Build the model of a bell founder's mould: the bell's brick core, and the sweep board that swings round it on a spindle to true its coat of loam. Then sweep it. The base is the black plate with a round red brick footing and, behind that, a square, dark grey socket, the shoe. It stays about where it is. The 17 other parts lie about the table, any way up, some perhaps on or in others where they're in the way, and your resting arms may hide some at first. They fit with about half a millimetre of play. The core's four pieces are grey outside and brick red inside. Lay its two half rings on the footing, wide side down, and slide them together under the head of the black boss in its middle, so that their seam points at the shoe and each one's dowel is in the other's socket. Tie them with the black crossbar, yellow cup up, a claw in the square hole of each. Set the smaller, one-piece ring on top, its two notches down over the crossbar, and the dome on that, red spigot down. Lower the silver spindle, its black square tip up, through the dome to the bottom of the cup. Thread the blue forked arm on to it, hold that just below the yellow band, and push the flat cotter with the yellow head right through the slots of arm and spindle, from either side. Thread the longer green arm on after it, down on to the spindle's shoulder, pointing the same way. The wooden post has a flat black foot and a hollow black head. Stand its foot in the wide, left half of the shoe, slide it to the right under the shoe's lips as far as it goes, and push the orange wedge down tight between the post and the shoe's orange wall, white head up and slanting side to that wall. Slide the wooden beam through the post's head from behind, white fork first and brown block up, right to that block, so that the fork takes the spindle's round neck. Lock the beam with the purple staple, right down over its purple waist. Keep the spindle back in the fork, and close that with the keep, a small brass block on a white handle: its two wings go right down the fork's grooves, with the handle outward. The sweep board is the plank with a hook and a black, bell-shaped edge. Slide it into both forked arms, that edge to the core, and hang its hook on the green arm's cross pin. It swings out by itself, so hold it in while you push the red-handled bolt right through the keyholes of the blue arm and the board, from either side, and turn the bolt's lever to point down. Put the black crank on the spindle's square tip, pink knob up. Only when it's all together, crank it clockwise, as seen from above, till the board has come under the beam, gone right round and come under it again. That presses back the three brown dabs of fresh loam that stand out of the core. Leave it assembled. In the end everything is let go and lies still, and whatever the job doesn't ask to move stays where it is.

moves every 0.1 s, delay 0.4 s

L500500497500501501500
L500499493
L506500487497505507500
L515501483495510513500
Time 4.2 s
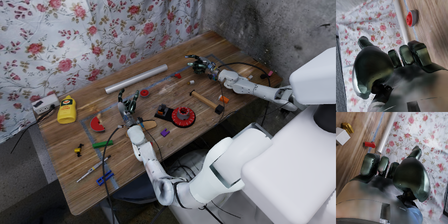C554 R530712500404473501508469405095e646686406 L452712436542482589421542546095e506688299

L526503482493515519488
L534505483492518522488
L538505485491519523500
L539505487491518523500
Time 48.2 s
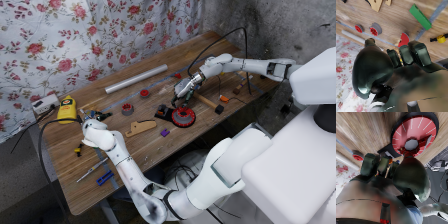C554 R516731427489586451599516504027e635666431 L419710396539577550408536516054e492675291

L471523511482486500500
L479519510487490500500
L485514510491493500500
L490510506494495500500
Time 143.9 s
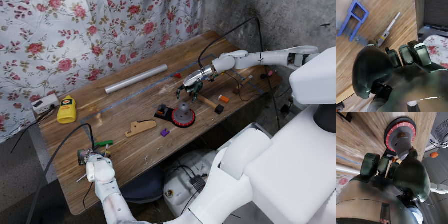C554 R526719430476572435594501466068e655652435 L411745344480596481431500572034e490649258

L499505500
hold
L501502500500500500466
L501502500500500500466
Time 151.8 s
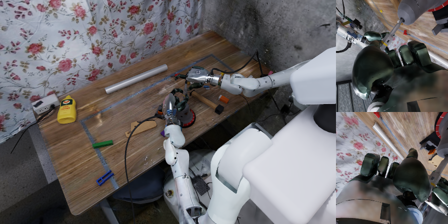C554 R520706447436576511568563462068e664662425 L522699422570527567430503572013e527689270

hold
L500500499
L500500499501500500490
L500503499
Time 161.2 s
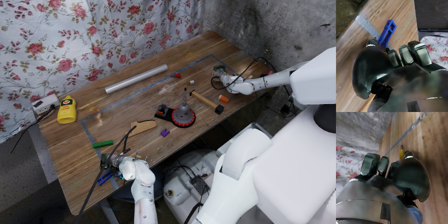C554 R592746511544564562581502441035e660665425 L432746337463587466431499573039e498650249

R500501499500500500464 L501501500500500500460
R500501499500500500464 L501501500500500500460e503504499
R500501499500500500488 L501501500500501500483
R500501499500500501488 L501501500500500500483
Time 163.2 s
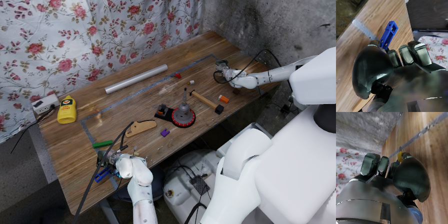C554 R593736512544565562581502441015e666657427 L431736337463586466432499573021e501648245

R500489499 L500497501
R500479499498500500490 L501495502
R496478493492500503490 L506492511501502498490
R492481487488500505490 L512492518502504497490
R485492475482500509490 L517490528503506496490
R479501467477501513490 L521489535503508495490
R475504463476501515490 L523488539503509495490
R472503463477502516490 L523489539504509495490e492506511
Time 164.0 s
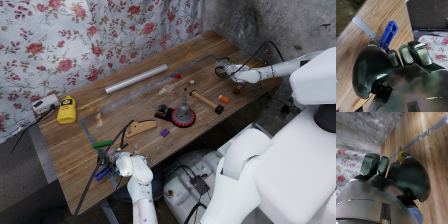C554 R594730509543572554580498439015e669651428 L434734340464588468433500574021e500647246

R469500462478504518490 L524489539504509495490e494508511
R467498463479505519490e505500496 L525488538504509495490
R466493466480506519490e504503495 L524485538504510496490
R465490467480507520490 L524485538504510496490
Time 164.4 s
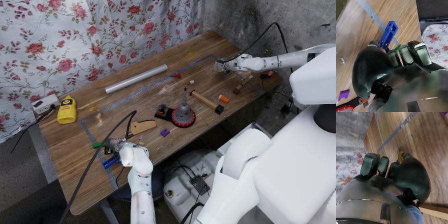C554 R585732493528593523579492439015e672645429 L442730354468591476442501581021e496647249

R463484473482509520490 L525484536504511497490e493509513
R465483476482511519490 L526482536503511498490e495512513
R465479481482512520490 L527481535504511497490
R466477484483513520490 L527479536505511497490
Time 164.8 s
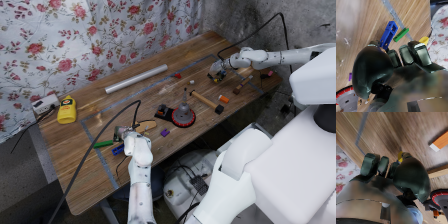C554 R571731477501600490575493434015e674643428 L453726368472595484453501588021e493649254

R470475491483514519490e502516492 L526479533504512498490
R471474493483515518490e501521490 L527478531503512499490e493510516
R476473502483517517490 L528476530503513499490e495513516
R479473508483518516490 L530475531505513498490
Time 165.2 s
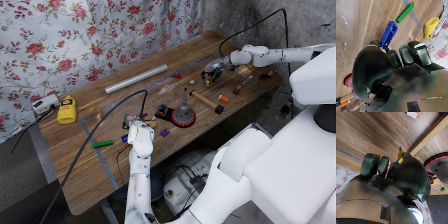C554 R556722467466587465563493423015e674646427 L465719382475597493468498595021e490652260

R483477510483519515490 L529473529505513499490
R486479512483520514490 L529474526504513500490
R491482514482520512490e495525488 L531473524503514501490
R494485515481520511490e493527488 L531473522503515501490e492507521
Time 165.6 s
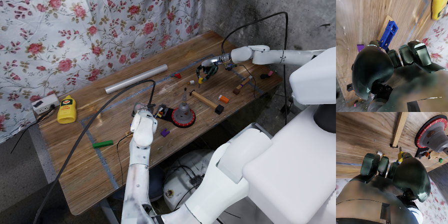C554 R546712466442568456549486414015e674651424 L475712392476597500483496599021e487653265

R498489515480520510490 L532471521504515501490e493507521
R501493515479520508490 L532471520504515501490
R503499511478519506490 L533471517504516503490
R505502508477519505490 L535471515504517504490
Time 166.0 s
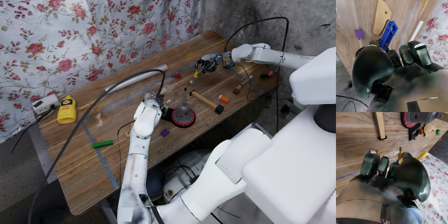C554 R541705470419544460528469409015e672660420 L487703400477597508503492600021e483654272

R506506501476518504490 L536471512503518504490
R507508496475516503490 L537471510503519505490
R507510489474514502490 L536473509504519506490
R506511485474512501490 L538475508504520507490
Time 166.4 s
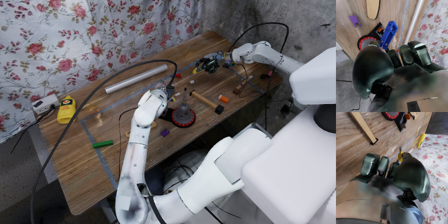C554 R541703473407525473509443418015e667670415 L501693406477596518524488596021e480655281

R504509480476509500490e483513493 L537480505503519508490
R504507477478507500490e500500500 L536483504502519508490
R505509473478505499490 L531490503502516507490
R503512467476504499490 L525495503502514506490
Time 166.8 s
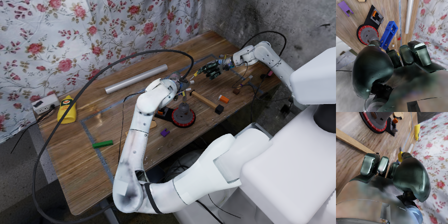C554 R543707467402514484497417444015e659679410 L515684409476593527550488586021e477655291

R499512457475501499490e513494500 L518501502501510505490
R498514450475499499490e523488503 L514504502500508504490
R498519461483498499490 L509506502500505503490
R497522473491498499490 L506506502500503502490
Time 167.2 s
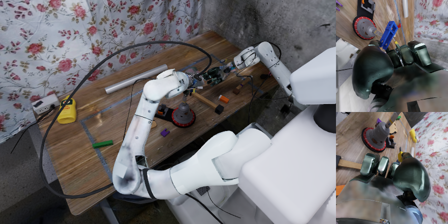C554 R543707454401508487496403475015e657681409 L527680410473590536569492572021e475655302

R497516487496500500490e508494502 L504505501
R497513492e512489506 L502505501
R499511495499499499490 L501504500
R499507493 L502503499
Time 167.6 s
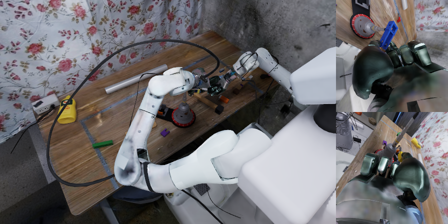C554 R541712439401504484496400499015e662679409 L532682411472588538574495567021e476655307

R500504498 L502502499
R500503499e505494504 L501502499
R500502499e505494504 L501502499
R500502498 L501502499
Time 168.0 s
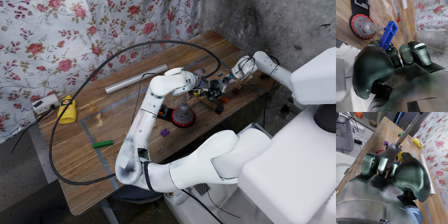C554 R541715438401504484496400500015e664677410 L532683411472588538575495566020e476656307

R499501497
hold
hold
hold
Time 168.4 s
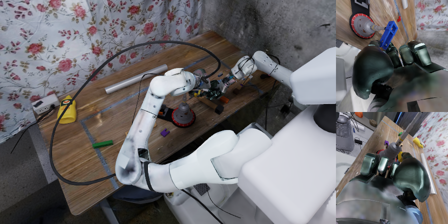C554 R541716438401504483496400500015e665676411 L532683411472588538575495566020e476656307

hold
hold
hold
hold
L500511500
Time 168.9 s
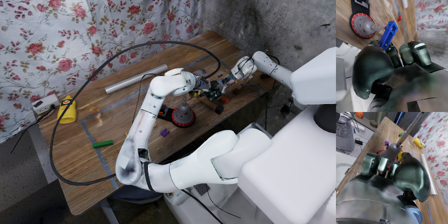C554 R541716437401504483496400500015e665676411 L532683411472588538575495566020e476657307

L500522500
L502529498
L503528497
L503517498
L502514498
L501514500
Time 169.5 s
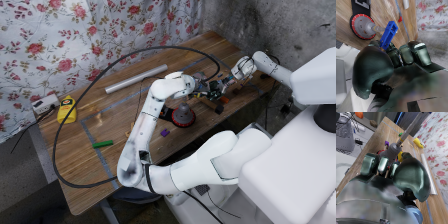C554 R541716438401504483496400500015e665676411 L532691411471588538575495566020e478660305

L501516499
L502510499
L501507499
L501507500
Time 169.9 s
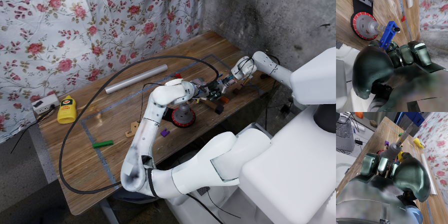C554 R541716438401504483496400500015e665676411 L532698411472588538575495566020e480663303

L501507500
L501505500
L501504500
L500505500
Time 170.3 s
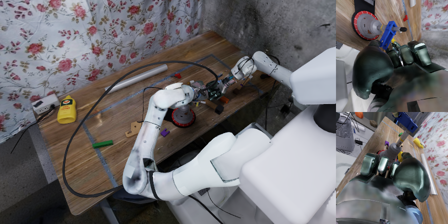C554 R541716438401504483496400500015e665676411 L532701411472588538575495566020e481665302

L501505500
L501503500
hold
L500501501
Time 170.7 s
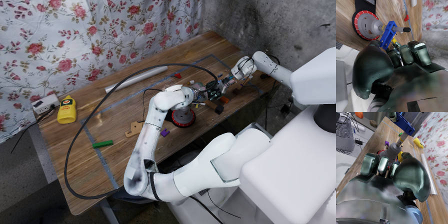C554 R541716438401504483496400500015e665676411 L532704410472588538575495566020e482666301

L500502501
hold
hold
hold
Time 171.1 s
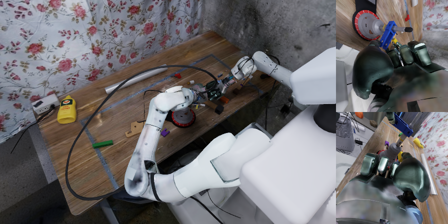C554 R541716438401504483496400500015e665676411 L532704411472588538575495566020e482666300

hold
L500500500501500499490
hold
L499504499
L500506500
L501509499
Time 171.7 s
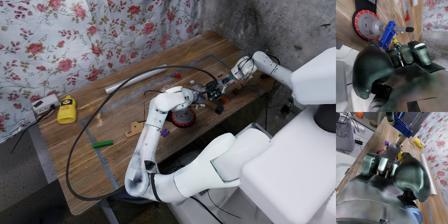C554 R541716438401504483496400500015e665676411 L533705411473588538575494566020e483666300

L501511499
L502513499
L502514499
L503513498501500500490
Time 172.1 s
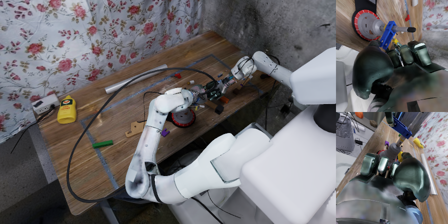C554 R541716438401504483496400500015e665676411 L532707411472588539575494566020e483667299

L503510498
L503508498
L501507499
L501507500
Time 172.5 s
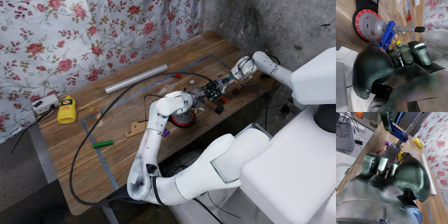C554 R541716438401504483496400500015e665676411 L532712410472588539574494566020e485669298

L501506499
L501505500
L501505500
L501504500
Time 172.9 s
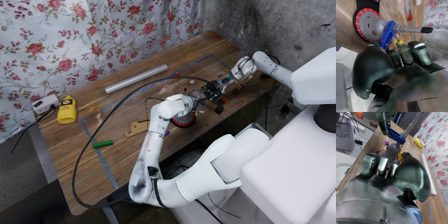C554 R541716438401504483496400500015e665676411 L532714410472587539575494566020e486670296

L502502499
hold
hold
hold
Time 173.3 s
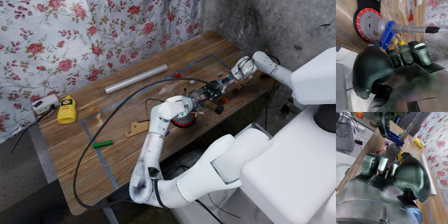C554 R541716438401504483496400500015e665676411 L532716410472587539574494566020e486670296

hold
hold
hold
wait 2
L500499500500499501490
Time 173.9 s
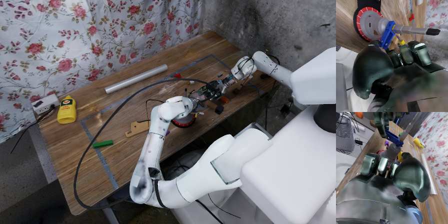C554 R541716437401504483496400500015e665676411 L533716410472587539574494567020e486671296

hold
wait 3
R499500500498497501490
R498500500495494502490
R494500498496496502490e497489515
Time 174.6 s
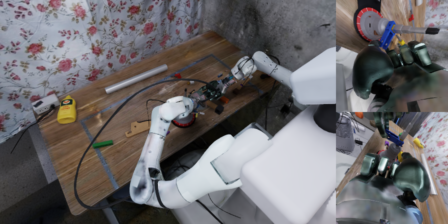C554 R541716437402504482496400501015e664676412 L533716410471587539574494567020e486671296

R491501495e503489510
R494502492
R494500492
R495499495
R495499496e503493505
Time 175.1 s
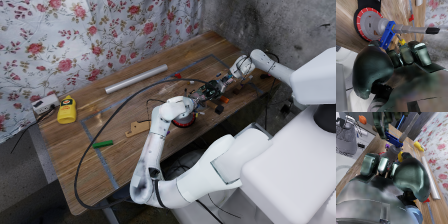C554 R539716436402501479498400505015e663674415 L533716410471587539574494567020e486671296

R495499496e504492506
R496500496
R494499494
R494499495
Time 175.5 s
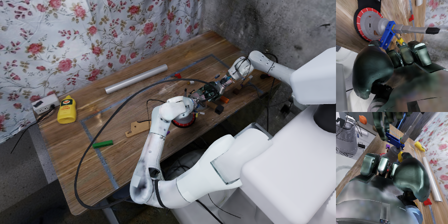C554 R537716435402501478498400505015e663673416 L533716410471587539574494567020e486671296

R494499494
R497499496
R498499497e501497502
R499499498e502497502
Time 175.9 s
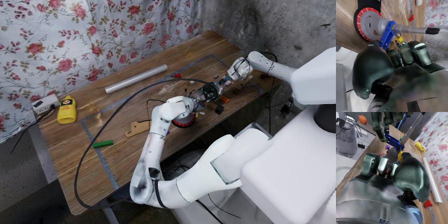C554 R536716433402501478498400504015e664671417 L533716410471587539574494567020e486671296

hold
hold
hold
R500500499
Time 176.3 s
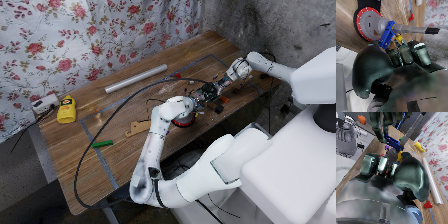C554 R535716433402501479498400505015e663671417 L533716410471587539574494567020e486671296

R500501500499498501490
R496501497
R493501493
R494500494
R494500495e500498503
R494500494e499498503
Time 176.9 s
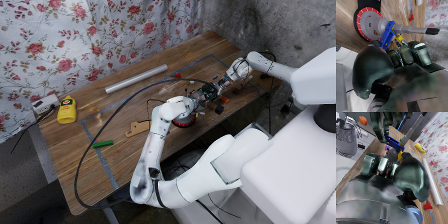C554 R534716432403500477499400505015e663671418 L533716410471587539574494567020e486671296

R495501495
R497500496
R496500496
R496500496
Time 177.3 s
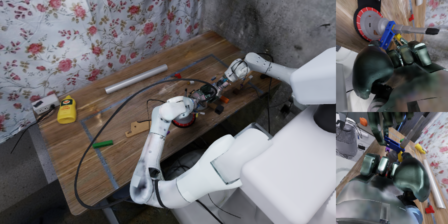C554 R532716430403500477499400505015e662671418 L533716410471587539574494567020e486671296

R495500495
R497500497
R498500498
hold
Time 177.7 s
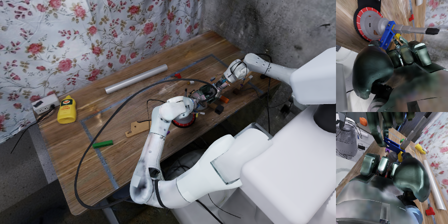C554 R531716429403500477499400505015e661672418 L533716410471587539574494567020e486671296

hold
hold
hold
R499500499499500500517 L500500500500500500518
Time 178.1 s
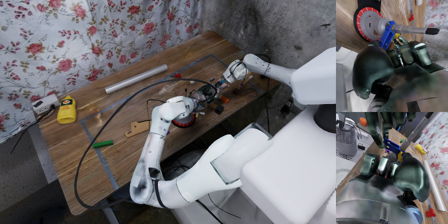C554 R530716428403500477499400505015e661672418 L533716410471587539574494567020e486671296

R499500499500500500517 L500500500500500500518
R500500499500500500514 L500500500500500500515
hold
R500501502
R500500502
R500500502
R508500504 L502493497
